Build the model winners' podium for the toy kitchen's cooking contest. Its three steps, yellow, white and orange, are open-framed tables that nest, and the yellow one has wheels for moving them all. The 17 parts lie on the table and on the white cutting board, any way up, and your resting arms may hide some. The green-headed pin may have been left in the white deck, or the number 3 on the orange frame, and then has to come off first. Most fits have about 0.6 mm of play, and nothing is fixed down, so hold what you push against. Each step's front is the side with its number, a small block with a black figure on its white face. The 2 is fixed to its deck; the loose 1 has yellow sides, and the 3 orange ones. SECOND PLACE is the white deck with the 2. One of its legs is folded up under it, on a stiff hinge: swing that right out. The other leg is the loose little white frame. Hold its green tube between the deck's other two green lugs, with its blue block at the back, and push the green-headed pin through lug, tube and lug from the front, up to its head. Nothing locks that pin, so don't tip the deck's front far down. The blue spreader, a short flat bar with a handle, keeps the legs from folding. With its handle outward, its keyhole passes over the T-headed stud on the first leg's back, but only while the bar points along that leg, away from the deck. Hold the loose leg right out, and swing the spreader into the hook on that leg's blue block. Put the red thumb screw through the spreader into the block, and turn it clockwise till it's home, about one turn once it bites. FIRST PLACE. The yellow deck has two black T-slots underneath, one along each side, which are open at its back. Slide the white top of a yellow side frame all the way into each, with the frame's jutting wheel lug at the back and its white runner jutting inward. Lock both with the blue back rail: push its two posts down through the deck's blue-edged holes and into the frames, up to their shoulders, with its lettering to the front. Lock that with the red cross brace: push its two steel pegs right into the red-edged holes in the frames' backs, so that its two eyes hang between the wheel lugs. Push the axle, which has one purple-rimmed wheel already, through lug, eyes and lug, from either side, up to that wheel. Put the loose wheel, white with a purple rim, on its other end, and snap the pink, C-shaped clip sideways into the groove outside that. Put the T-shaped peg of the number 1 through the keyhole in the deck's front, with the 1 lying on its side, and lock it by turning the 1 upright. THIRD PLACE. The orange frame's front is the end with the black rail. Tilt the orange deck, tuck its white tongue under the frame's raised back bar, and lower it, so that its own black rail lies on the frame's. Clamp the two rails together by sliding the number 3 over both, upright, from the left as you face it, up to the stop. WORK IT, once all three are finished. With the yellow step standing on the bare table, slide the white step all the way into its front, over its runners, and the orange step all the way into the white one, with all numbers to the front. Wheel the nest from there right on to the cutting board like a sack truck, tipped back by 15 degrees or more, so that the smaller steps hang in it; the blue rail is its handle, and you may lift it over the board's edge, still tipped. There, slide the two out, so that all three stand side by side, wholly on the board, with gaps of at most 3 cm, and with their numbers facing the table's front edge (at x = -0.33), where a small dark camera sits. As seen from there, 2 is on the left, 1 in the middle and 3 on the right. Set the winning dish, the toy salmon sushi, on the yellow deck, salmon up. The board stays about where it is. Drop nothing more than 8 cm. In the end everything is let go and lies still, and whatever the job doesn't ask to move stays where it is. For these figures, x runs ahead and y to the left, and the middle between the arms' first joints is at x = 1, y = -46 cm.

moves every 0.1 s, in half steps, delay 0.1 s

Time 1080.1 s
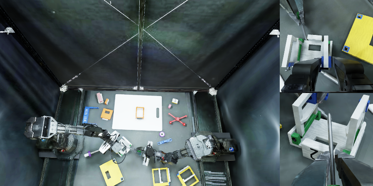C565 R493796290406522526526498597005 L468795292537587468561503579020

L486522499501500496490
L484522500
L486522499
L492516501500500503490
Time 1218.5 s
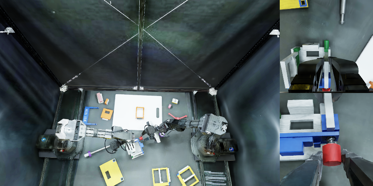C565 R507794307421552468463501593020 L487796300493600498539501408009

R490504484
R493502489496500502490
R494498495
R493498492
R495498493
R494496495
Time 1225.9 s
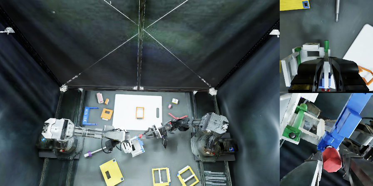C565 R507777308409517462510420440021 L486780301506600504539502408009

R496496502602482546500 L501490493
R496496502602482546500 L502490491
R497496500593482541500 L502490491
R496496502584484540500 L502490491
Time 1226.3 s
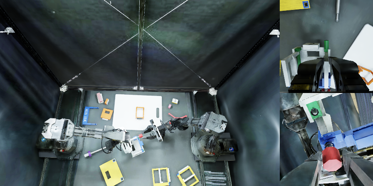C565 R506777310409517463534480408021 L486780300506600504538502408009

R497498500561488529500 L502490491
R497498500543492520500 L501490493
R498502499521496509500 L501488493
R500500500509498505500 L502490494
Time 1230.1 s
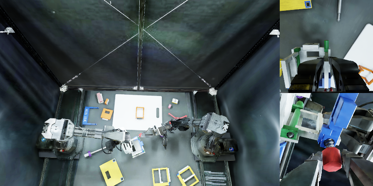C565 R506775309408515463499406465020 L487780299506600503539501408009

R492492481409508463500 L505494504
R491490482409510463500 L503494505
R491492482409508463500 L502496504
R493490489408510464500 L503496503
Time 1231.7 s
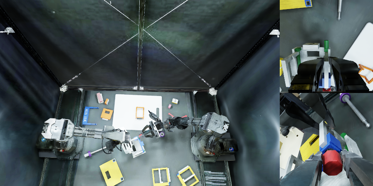C565 R504772308408514463483571569020 L488779299507600504538500408009

R499508502393516454500 L499500504
R503512497393516454500
R508518496391516453500
R506516489391514453500
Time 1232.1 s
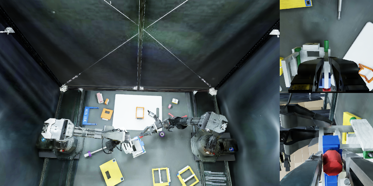C565 R503773310408515464517599498020 L488779300508600504538500408009

R508516481393512452500 L496502502
R505514484413510461500
R505514484434508470500
R506512487464502484500 L497504500
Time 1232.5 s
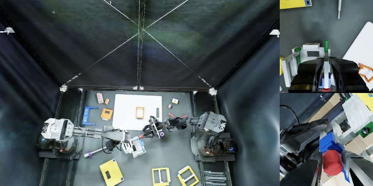C565 R503774310408515463536572441020 L488779300508600504538501408009

R506514487485498490500 L497504500
R504504495497498497500 L497504500
R502498501502498501500 L497504500
hold
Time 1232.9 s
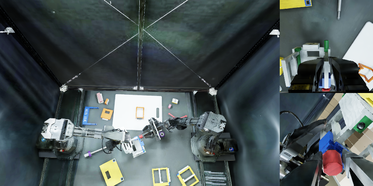C565 R503774309408515463537565433020 L488779300508600504538501408009

hold
L497504500
L497504500
hold
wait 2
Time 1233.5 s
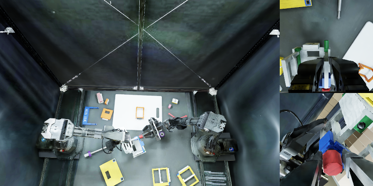C565 R504774309409515462538565434020 L488779300508600504538501408009

L497504500
hold
hold
L497504500
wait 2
R499500502500502500514
R500500500500500500513
R500498500500500500508
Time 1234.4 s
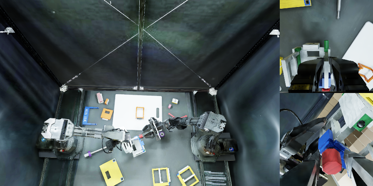C565 R504774309409514462537565434028 L488779301508600504539501408009

L499500492
R502502491526496509500 L499500492
R505502484552492519500 L499502492
R507504482579488530500 L501502493
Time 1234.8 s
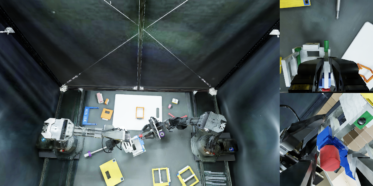C565 R504773309409514462535574442032 L488779301508600504539501408009

R508508483593486537500 L501500493
R506510489601484541500 L501502493
R505514494603484542500 L501502496
R505514494603484542500 L501500493
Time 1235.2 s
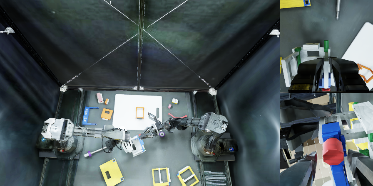C565 R504772307409514462515599499032 L488779301508600504539501408009

R504514495604484543500 L501500493
R504514498603484542500 L502500494
R504514498603486542500 L502500494
R503512500603486542500 L502500494
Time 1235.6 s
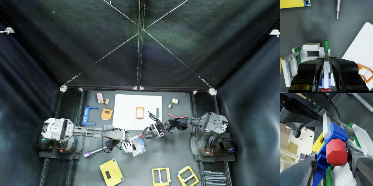C565 R505773306409513462488582556032 L488779301508600504539501408009

R503512500601486541500 L502500494
R504514498602484539500 L501500496
R504516498602484539500 L502500494
R504512498602484539500
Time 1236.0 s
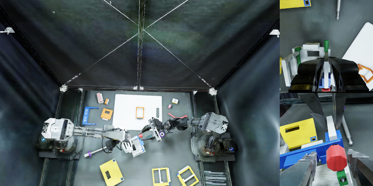C565 R505773306408512462463512592033 L488779301507600504539501408009

R503512500602484539500 L501500496
R503510500602484539500 L501500496
R503508500599486539500
R503508497580488531495
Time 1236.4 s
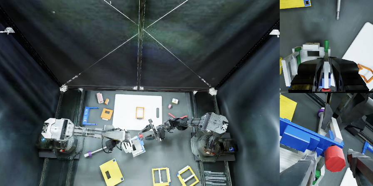C565 R505774307409513461461440570033 L488779301507600504539501408009

R504506495558492524495 L501500496
R503508497528496510495
R505510497507500501495
R505512494497500495495
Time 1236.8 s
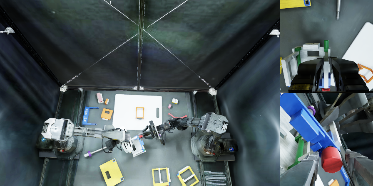C565 R504774307409513461470415543028 L488779301508600504539501408009

R505512494495500493495
R504510495495502493495
R504510498494502495495
R504508498494502495495
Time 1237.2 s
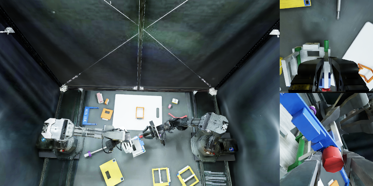C565 R504775307409513461469414541022 L488779300508600504539501408009

R504510498495502496495
R504510498494502495509
R504510498494502495500
R504508498494502495500
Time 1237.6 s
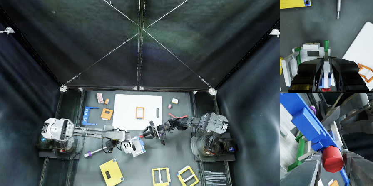C565 R504775307409513461470414541022 L488779300508600504538501408009

R504510498494502495500
R504508498494502495500
R504510498494502495500
R504510498494502495500
R504510498494502495500
R504510498495502496500
R504510498494502495500
R504510498492502494500
R505510497465506482500
R505512497439510471500
R505514494415514459500
R508516493400516452500
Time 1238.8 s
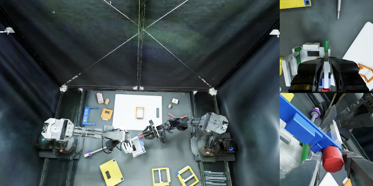C565 R505774306409513460464430561022 L488779300508600504538501408009

R508514491394518450500
R509516489393516447500
R504516498391518447500
R502518507391518447500
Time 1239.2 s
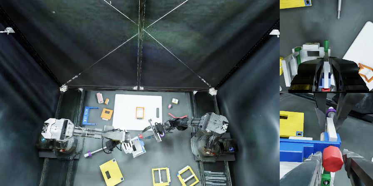C565 R505773306408512462460484590022 L488779300508600504538501408009

R502516504392518449500
R503514503394518450500
R504512501394518450500
R506510499393518452500
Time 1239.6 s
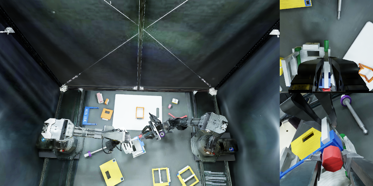C565 R504773306408513462478564574022 L488779300508600504538501407009

R506508499393518452500
R504506501393518452500
R503506500393516452500
R504506498393516452500
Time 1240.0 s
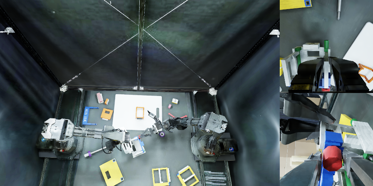C565 R504772308408514463508598516022 L488779300508600504538501407009

R507508498391516450500
R510512498391518450500
R508510499407516459500
R507510498424512464500
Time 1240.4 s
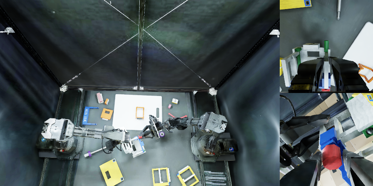C565 R504773309408515463531584456022 L488779300508600504538501407009

R507510498456508478500
R507510498480504489500
R503502497497500497500
R501494496500500500500
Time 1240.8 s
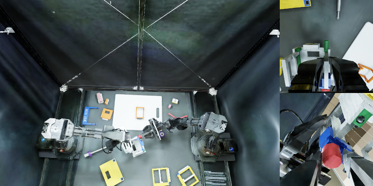C565 R504773309408515463538562431022 L488779300508600504538501408009

R501496496
hold
R501496496
R501496496
R501496498
R501496498
R501496496
R501498496
hold
R501498496
R500498497
R500498497
R501498496
R501498496
R501498496
R499494492500498500514
R499492486500496500513
R497494487500498500508
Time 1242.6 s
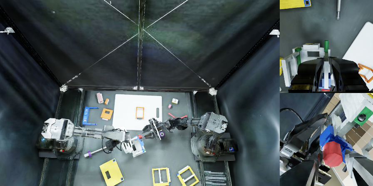C565 R504773308408514462538562432030 L488779300508600504538501408009

R498500493
R507504503497502497500
R517508511497504495500
R531504515
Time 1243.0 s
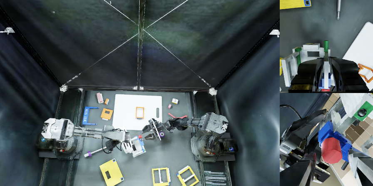C565 R504772307409514461538563432034 L488779300508600504538501408009

R543504520
R540502520
R534506515
R521508509
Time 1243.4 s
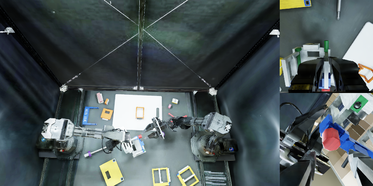C565 R509771310409514462538562432034 L488779300508600504538501408009

R512510504
R506508502497502497500
R500506503
R502508504
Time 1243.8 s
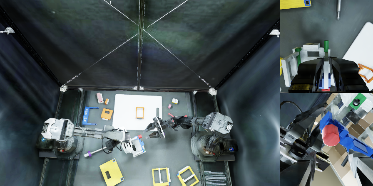C565 R510770310409514462538563432034 L488779300508600504538501408009

R501510506
R502512504
R502510504
R501512506
R502510504
R502512504
R502510504
R502510504
R502510504
R502510504
R502512504
R501510506
R502512504
R502512507526498503500
R504516511551494510500
R511518509580488521500
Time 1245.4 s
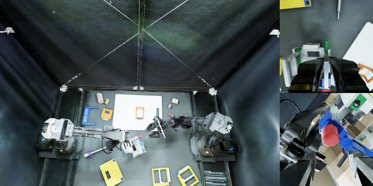C565 R511771310409515461538570439034 L488779300508600504538501408009

R516520505597484530500
R512516504605482536500
R507516503605482539500
R503514505605480542500
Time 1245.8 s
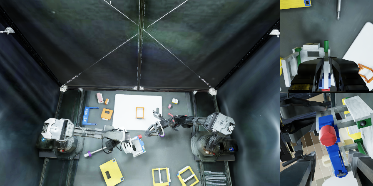C565 R512771310409519462522598496034 L488779300508600504538501408009

R500508510607480543500
R500510510607480543500
R498508512606480544500
R497508513606480544500
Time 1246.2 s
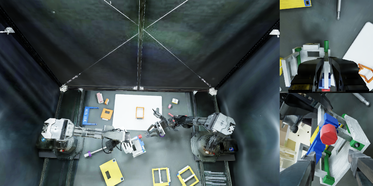C565 R512772309410519462494583555034 L488779300508600504538501408009

R497508513604482543500
R495506506604480543500
R495506503603480542500
R499508502603480542500
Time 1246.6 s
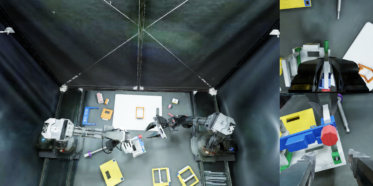C565 R512773310409518462464513592034 L488779300508600504538501408009

R504512498601480541500
R495514496586482534500
R487516497571484527500
R475520493538492513500
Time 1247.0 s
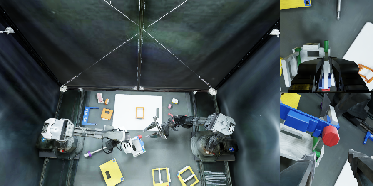C565 R512773310409518462458452577034 L488779300508600504538501408009

R466522488513500503500
R464520487500502497495
R470520486497502495495
R482516493497502495495
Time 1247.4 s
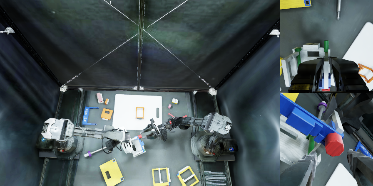C565 R507775308410518461459435564032 L488779300508600504538501408009

R493514497497502495495
R496512499497502495495
R497514500495502493495
R498514499495502493495
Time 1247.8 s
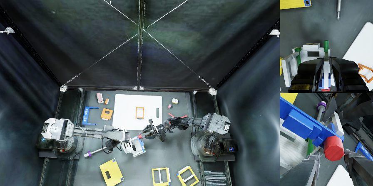C565 R505776308410519462459435564025 L488779300508600504538501408009

R500514497495502493495
R500514497494502495495
R501514496495502493495
R503516497495502493495
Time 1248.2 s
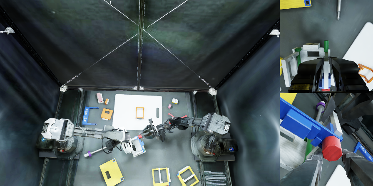C565 R505775308409518462460435564021 L488779300508600504538501408009

R501514496495502493495
R501514496495500493509
R501514498495502493500
R501514496495502493500
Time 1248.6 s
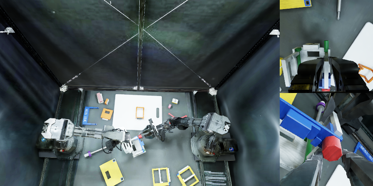C565 R505775308409518462460435564021 L488779300508600504538501408009

R503516497495502493500
R501514496495502493500
R503514497495502493500
R503514497497502495500
R503514497495502493500
R503516497495500493500
R501514496495500493500
R503514497495502493500
R501514498495502493500
R503514497495502493500
R501516496471506485500
R498516493447512473500
R499518492418518462500
R498516490401522453500
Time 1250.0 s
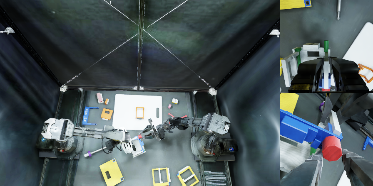C565 R505775307409519462458453578021 L488779300507600504538501408009

R501516496391524450500
R502514501391526450500
R503512500391526450500
R502510501391526450500
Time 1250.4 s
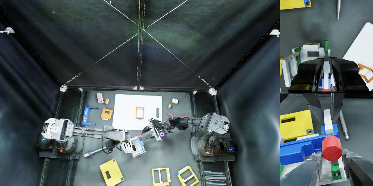C565 R505775307409518462467524591021 L488779300507600504538501408009

R502508501391524450500
R502508501391524450500
R500508503392526449500
R499506504392526449500
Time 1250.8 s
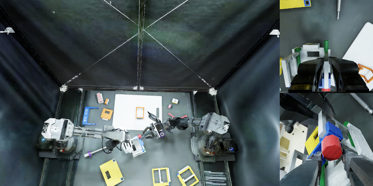C565 R505774306410518461494584554020 L488779300508600504539501408009

R503512505392528449500
R506514505391528447500 L501500496
R505514509391528447500 L501498496
R503514513391528447500 L501500496
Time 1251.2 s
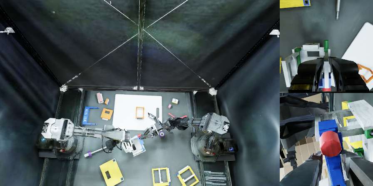C565 R504773306410519461526596487020 L488779301507600504539501408009

R503514513408526454500 L499498494
R501516514423522461500 L501498496
R504518511456514475500 L501498496
R505518509480508486500
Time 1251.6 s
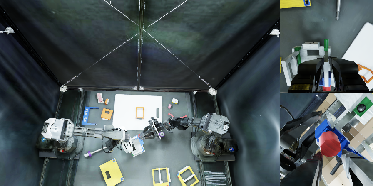C565 R504773307410519461540569440020 L488779301507600504539501408009

R504512508495504493500 L501498496
R501506506500504497500 L501498496
R501506506
R502508507 L501498496
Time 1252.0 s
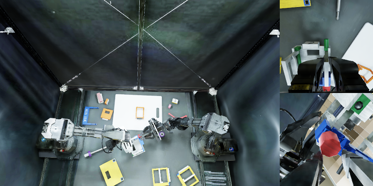C565 R504773307410519461541563435019 L488779301507600504539501408009

R501508506
R502506504
R502508504
R502506507
R502508507
R502508504
R502508507
R502506504
R502508504
R502508507
R501508506
R502508507
R501506506
R501508506
R504508508498504496515
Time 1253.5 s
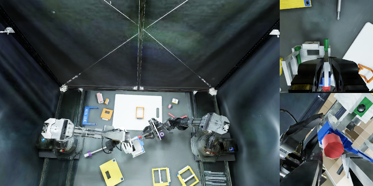C565 R504773308410519461541563435019 L488779300508600504538501408009

R507510508497506495515
R505510509497506495509
R507510508497504495500
R511508509
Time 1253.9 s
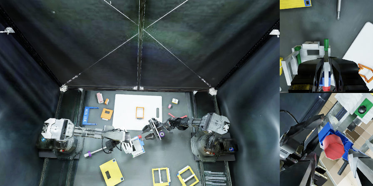C565 R504773308409519462541563434034 L488779300508600504538501408009

R517508508
R530504514
R541502516
R540502517
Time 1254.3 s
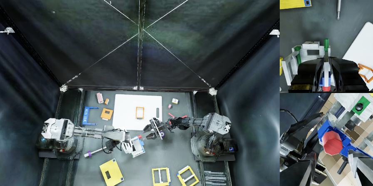C565 R507773309409519462541563434034 L488779300508600504538501408009

R533506516
R521508509
R512508504
R506510502500500497500
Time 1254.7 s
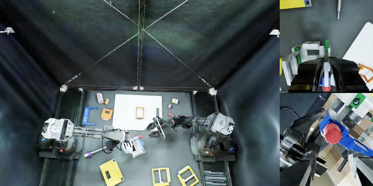C565 R511771311409519462541563434034 L488779300508600504538501408009

R502510501
R500510503
R500510503
R502510504
R501510506
R501510506
R500510503
R500510503
R501508506
R501508506
R499510504
R501510506
R499510504
R501510506
R504520514506506499516 L493490484494496495493
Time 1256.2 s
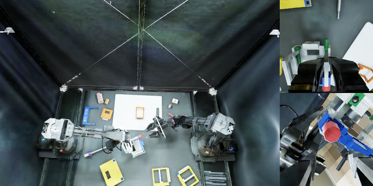C565 R511771310410519462541564435034 L488779300508600504538501408009

R508528522512508502516 L486480470488492490493
R514530534527508511509 L482452446476484475493
R518530541539510519500 L482434424466480465493
R522528546550512525500 L500430405456474456493
